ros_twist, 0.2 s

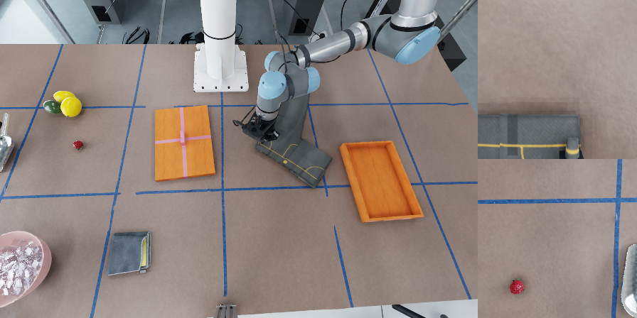R 438 -711 219, -5 12 -99, -2 -99 -12, 88. L 396 158 30, 3 3 -100, -61 -79 -4, 12. Camera 848 4 825, -42 6 -91, 5 100 4

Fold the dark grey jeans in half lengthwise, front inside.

right_twist: {linear: {x: 0.000, y: 0.000, z: 0.000}, angular: {x: 0.00, y: 0.00, z: 0.00}}
right_gripper: {position: 0.088}
left_twist: {linear: {x: 0.029, y: 0.040, z: 0.187}, angular: {x: -0.40, y: 0.32, z: 0.00}}
left_gripper: {position: 0.000}
